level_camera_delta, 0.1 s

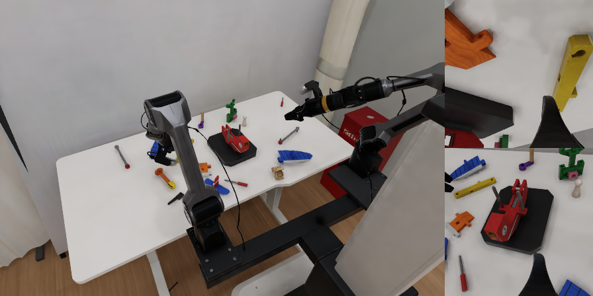R 260 593 824, -66 62 43, 65 19 73, 53. L -181 768 815, 21 86 46, -91 1 41, 38. Camera 840, 0 68 73, 100 0 0

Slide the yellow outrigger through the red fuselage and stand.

R498497497501498502499 L487502503499494501500
